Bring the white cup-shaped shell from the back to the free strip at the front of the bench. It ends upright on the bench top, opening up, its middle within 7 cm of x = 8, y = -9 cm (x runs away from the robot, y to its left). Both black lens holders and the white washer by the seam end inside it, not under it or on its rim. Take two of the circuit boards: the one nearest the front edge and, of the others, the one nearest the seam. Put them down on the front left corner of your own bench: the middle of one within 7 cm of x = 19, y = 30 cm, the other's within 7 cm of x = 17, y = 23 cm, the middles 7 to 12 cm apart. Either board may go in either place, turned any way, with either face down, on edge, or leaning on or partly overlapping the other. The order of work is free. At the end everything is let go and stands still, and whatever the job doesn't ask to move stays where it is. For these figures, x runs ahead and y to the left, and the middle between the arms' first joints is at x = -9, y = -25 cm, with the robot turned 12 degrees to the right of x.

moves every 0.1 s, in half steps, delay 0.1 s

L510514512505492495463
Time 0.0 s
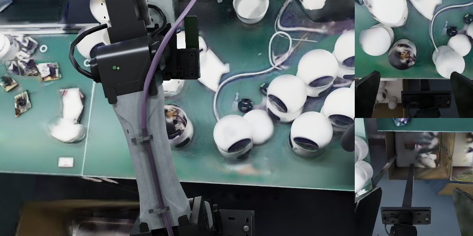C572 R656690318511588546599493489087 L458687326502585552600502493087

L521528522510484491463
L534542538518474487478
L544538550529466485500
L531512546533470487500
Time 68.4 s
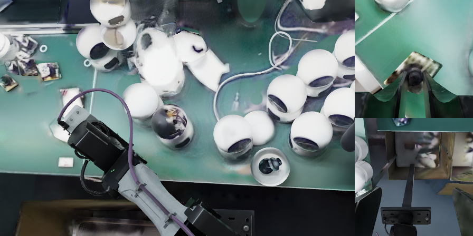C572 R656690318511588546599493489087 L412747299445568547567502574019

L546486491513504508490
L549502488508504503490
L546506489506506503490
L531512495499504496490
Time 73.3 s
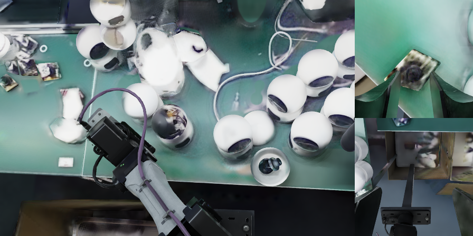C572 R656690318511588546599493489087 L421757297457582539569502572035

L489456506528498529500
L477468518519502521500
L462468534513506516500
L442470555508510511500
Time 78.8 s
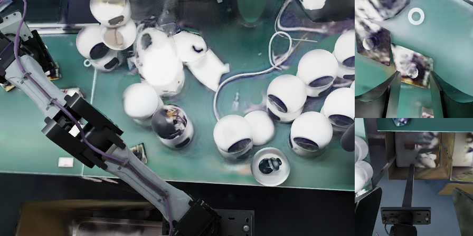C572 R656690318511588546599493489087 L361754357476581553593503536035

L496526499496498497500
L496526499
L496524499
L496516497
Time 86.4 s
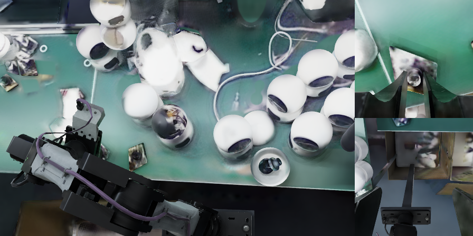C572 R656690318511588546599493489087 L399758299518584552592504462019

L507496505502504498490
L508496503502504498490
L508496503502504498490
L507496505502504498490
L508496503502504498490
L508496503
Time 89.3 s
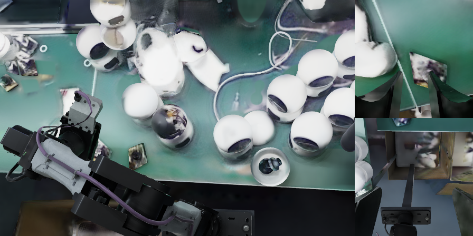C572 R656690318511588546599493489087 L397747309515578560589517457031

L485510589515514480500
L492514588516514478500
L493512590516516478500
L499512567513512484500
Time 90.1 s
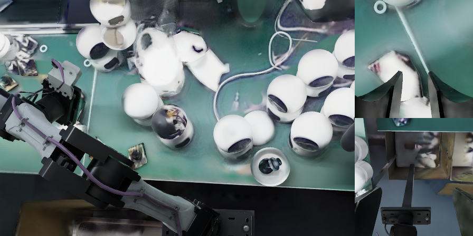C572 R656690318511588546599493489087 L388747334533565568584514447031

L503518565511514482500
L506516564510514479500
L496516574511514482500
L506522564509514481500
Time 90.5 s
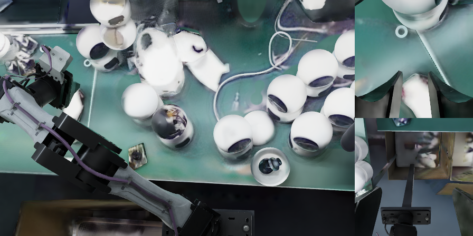C572 R656690318511588546599493489087 L385747344539560570581514443031

L514522549507512481500
L514520539505510483500
L515520531503508482500
L516522527503508484500
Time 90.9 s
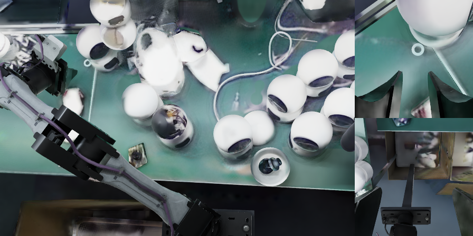C572 R656690318511588546599493489087 L383747352545554571579513440031

L517522521500506486500
L517524519500506486500
L515524519500506486500
L513524520500506488500
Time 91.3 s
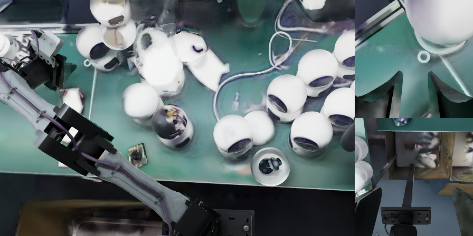C572 R656690318511588546599493489087 L382747356548551571577513438031

L515528517498506488500
L518528511498504488500
L521526506496504487500
L520526503496502489500
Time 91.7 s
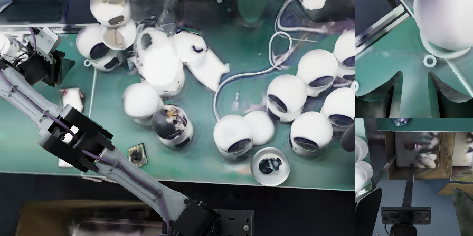C572 R656690318511588546599493489087 L382747358550550571577512437031

L516526503497502491500
L516528503497502491500
L516528503497502491500
L513526504497502493500
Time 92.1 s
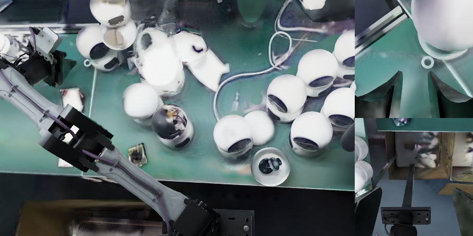C572 R656690318511588546599493489087 L383747358551549571577511437031

L510524502497502493500
L504520501
L500510498
L498494500
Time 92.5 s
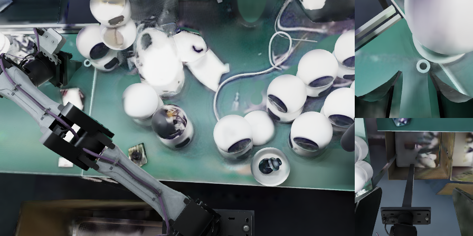C572 R656690318511588546599493489087 L385753358554548569576506436031

L496482501
L494482501
L496482501
L496486499
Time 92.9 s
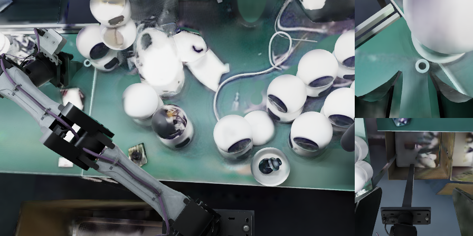C572 R656690318511588546599493489087 L384751358553548569576508436031

L498494498
L498496498
L498496500
L498496500
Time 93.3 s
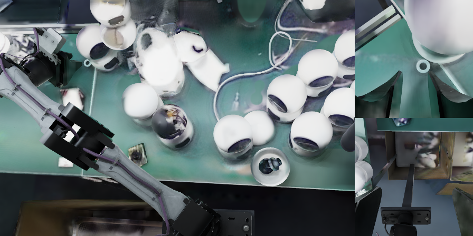C572 R656690318511588546599493489087 L384751358554548569576508436031

L498496500
L506508503500500500500
L512518504498502498500
L513522506496502497500
L510518514
L512522514500504500500
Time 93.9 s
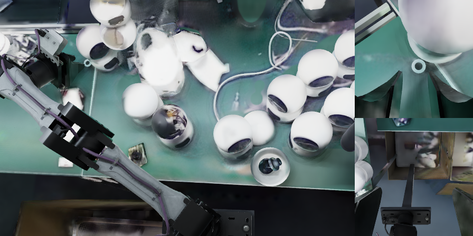C572 R656690318511588546599493489087 L386753358555548568576504435031

L512526514498504498500
L506520513
L504528511
L512542504495502493500
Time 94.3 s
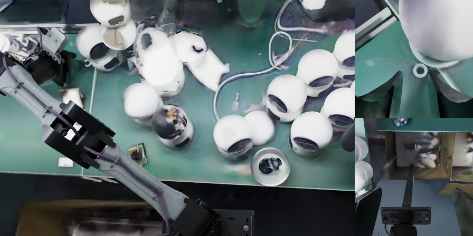C572 R656690318511588546599493489087 L386753359555548568575506435031

L512548504495502493500
L512548504495502493500
L511540506495502495500
L511536506497502495500
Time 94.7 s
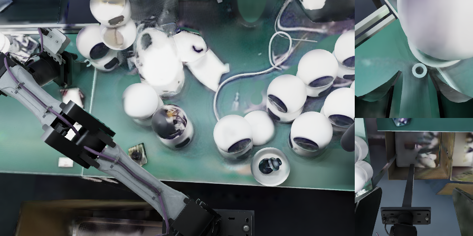C572 R656690318511588546599493489087 L386754359556548568575505435031

L511534506
L509534506497502495500
L508534503497500495500
L508530503
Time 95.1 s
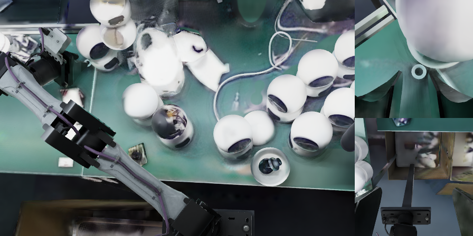C572 R656690318511588546599493489087 L387756359557548567575503434031

L503520505
L497508504
L495504503
L498504502
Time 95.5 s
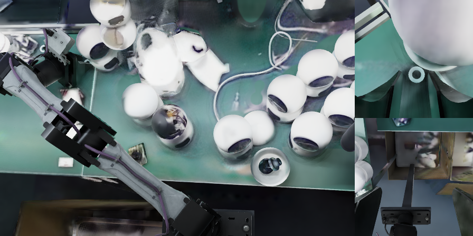C572 R656690318511588546599493489087 L388758360557548567575503434031

hold
hold
hold
hold
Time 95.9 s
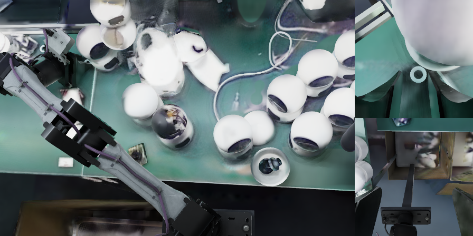C572 R656690318511588546599493489087 L388759360557548567575503434031

hold
L500500498498500500470
L500498498500500500470
L500500498500502500483
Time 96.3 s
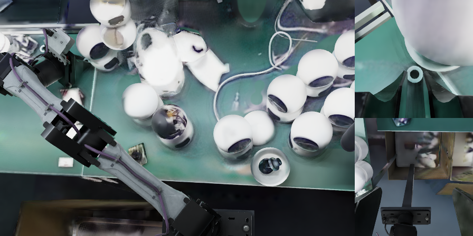C572 R656690318511588546599493489087 L388759360557548567575503434019

L500500498500502500482
L500498498500500500482
hold
L501500496
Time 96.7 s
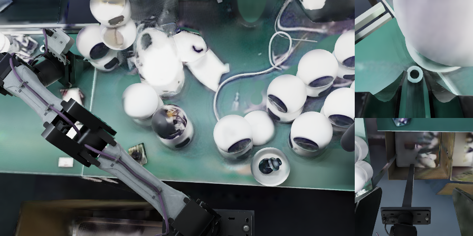C572 R656690318511588546599493489087 L388759360557547567575502434019

L501500496
L501500496
L501500496
L499500496
L497500495
L497500495
L497500495
L497500495
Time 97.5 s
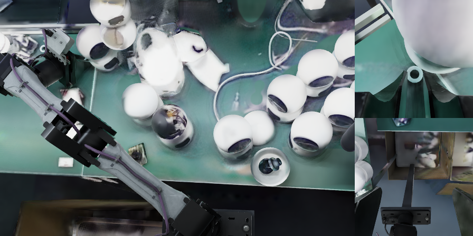C572 R656690318511588546599493489087 L388759360558546568575502434019

L496500497
L496500497
L496500497
L490470484499498506490
L484440473502494511490
L494402452504494511490
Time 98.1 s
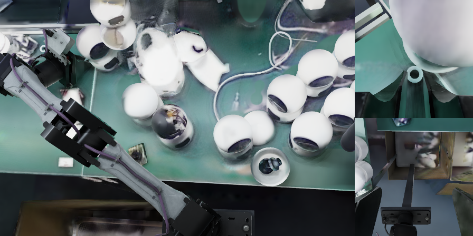C572 R656690318511588546599493489087 L389759358558549566575500434019

L495362444510492514490
L506340440513494516490
L527340434512496512490
L558362429507500507490
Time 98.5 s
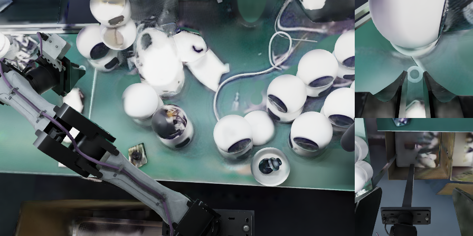C572 R656690318511588546599493489087 L391741347552553567577504437019

L578382424504502501490
L578408432502502498490
L572422443502502498490
L569436453
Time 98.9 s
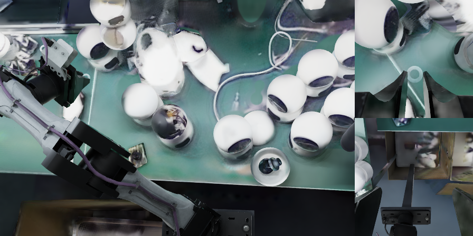C572 R656690318511588546599493489087 L403727335552556565576504435019

L552450468
L556456471504500499490
L563458472
L579460466504500499490
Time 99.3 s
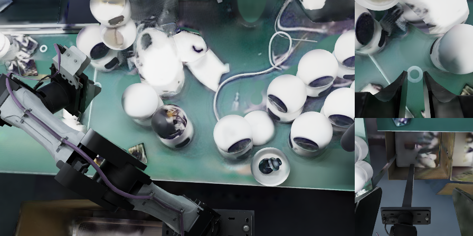C572 R656690318511588546599493489087 L413724328553557562576501435019

L558458479508498501490
L557462487508498503490
L562470490508498501490
L576474484506500501490
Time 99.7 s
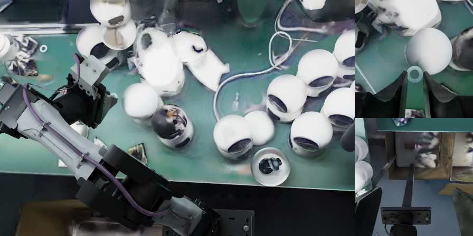C572 R656690318511588546599493489087 L424721321553559561576499435019

L556470495510498502490
L554470495510498504490
L558474493508498501490
L573476486506498501490
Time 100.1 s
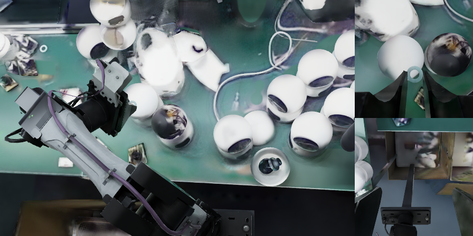C572 R656690318511588546599493489087 L435720316553561559575499434019

L556472493508498501490
L556474493510496502490
L558478491508496499490
L574482484506498499490
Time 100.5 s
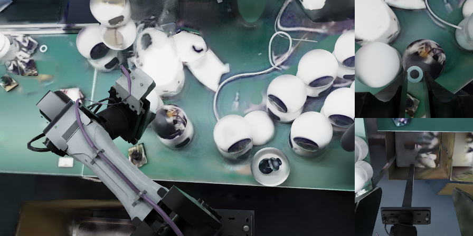C572 R656690318511588546599493489087 L444719311552562558575499434019

L556476493508498499490
L556480491508498499490
L560484490507496497490
L574488482505498497490
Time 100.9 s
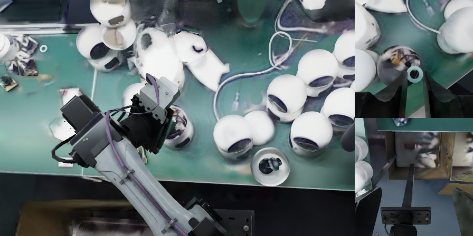C572 R656690318511588546599493489087 L455719306552564557574499433019

L556482491509496497490
L554486491507496497490
L559492489505494495490
L572494483503496494490
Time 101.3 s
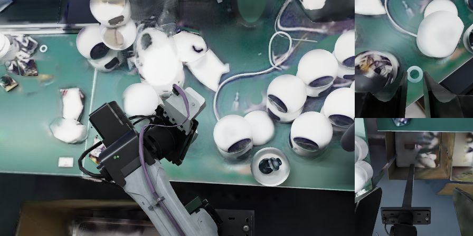C572 R656690318511588546599493489087 L467720299553566554574497432019

L554488493507494495490
L552488494507492495490
L556492493505492495490
L571496487503494494490
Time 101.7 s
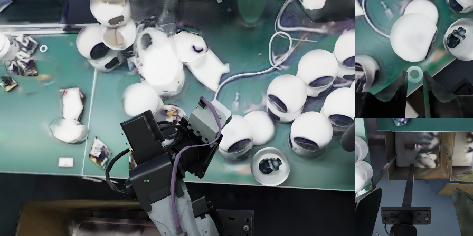C572 R656690318511588546599493489087 L478722293553568551572496431019

L555488497507490495490
L553486501507486493490
L556488503507482493490
L571492498507484493490
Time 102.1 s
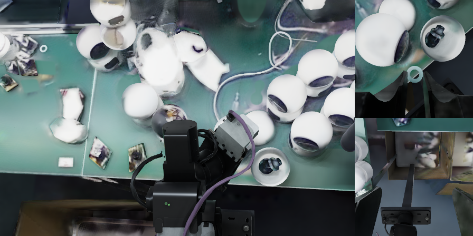C572 R656690318511588546599493489087 L487726286553571547569496428019

L553480513512480490490
L542484525512472488490
L544492530511470486490
L551500521505482495490
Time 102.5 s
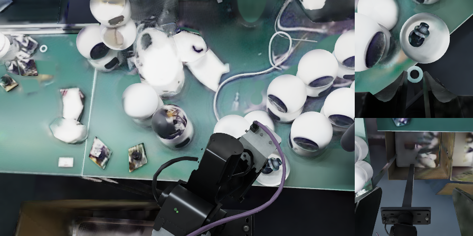C572 R656690318511588546599493489087 L494730282549574545570497428019

L549498522500484502490
L541498531495482507490
L539500531495484507490
L542490529498488502490
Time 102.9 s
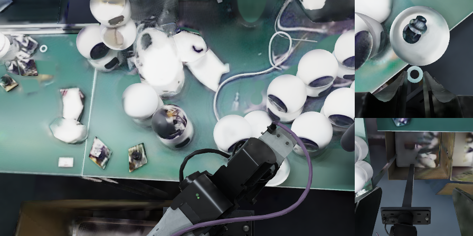C572 R656690318511588546599493489087 L495738280536585539572501431019

L544478528503492492490
L546472528506494489490
L548470530506496487490
L548472530506498487490
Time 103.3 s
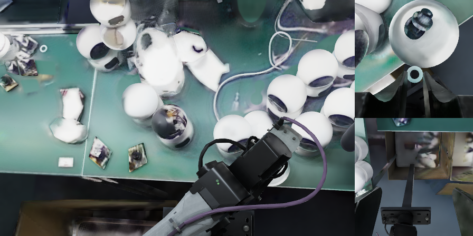C572 R656690318511588546599493489087 L495741280528589535574504433019

L548476528504498488490
L548476528504498488490
L548474528507498485490
L548468528509498481490
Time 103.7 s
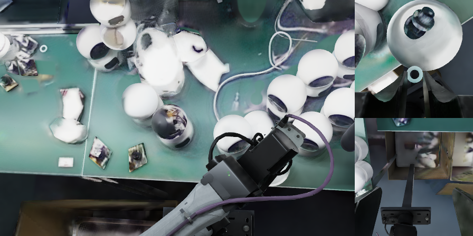C572 R656690318511588546599493489087 L495743281522592531574505433019

L546464528511498480490
L546464528511498480490
L546464528511500480490
L546464528511500480490
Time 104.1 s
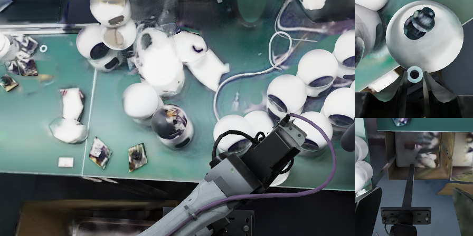C572 R656690318511588546599493489087 L496743281523592532574505433019

L539468523511500482490
L526482512506500487490
L515492505503500494490
L508498501
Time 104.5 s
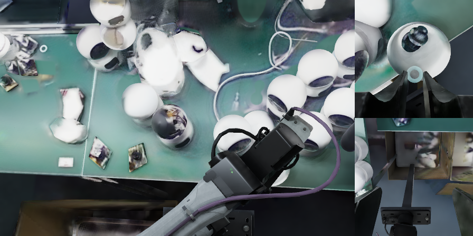C572 R656690318511588546599493489087 L501739284529589536575503434019

L504498499
hold
hold
hold
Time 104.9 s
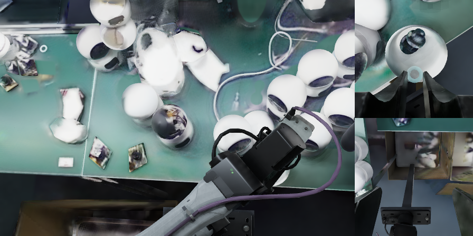C572 R656690318511588546599493489087 L502739284530588537575502434019

L500518500
L500530500
L500540500
L494542497
L493542495
L494538497
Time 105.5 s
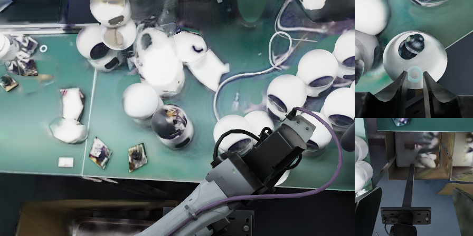C572 R656690318511588546599493489087 L503742285531588537575502434019

L493540495
L491540494
L491538494
L491540494
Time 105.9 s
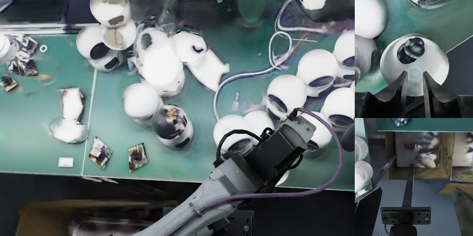C572 R656690318511588546599493489087 L503745285531588537575502434019

L491536494
L489530492
L489526492
L487524492
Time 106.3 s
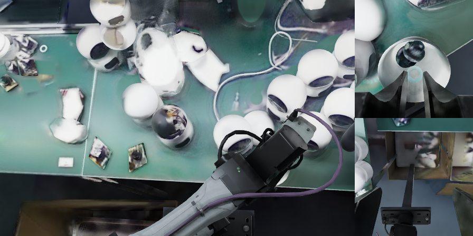C572 R656690318511588546599493489087 L503747286531587537575502434019

L487524492
L486524489495500505490
L486524489495500505490
L487518492
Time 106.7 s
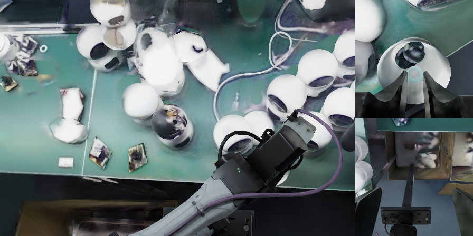C572 R656690318511588546599493489087 L503748285530588537575502434019

L492510497
L496504499
hold
hold
